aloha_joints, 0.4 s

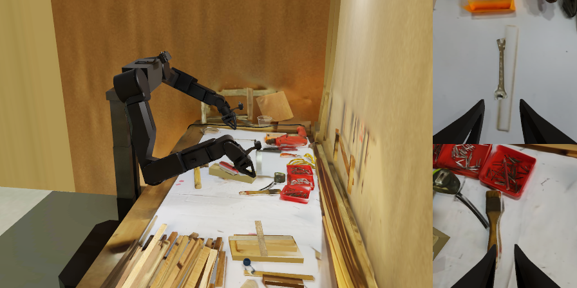R joints -19 16 2 -95 -19 7 76, 507 -253 106, 60 11 -79, 19 -98 1, 21. L joints 8 -71 -32 102 73 21 -40, 382 450 81, 51 0 -86, 0 -100 1, 41. Camera 539 -1823 807, -11 93 -34, 99 12 0
[0.134, -1.235, -0.556, 1.774, 1.269, 0.363, -0.701, 0.41, -0.327, 0.276, 0.027, -1.658, -0.338, 0.120, 1.321, 0.21]

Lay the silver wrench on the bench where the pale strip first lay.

[0.126, -1.241, -0.549, 1.783, 1.270, 0.378, -0.699, 0.42, -0.327, 0.276, 0.027, -1.658, -0.338, 0.120, 1.321, 0.23]
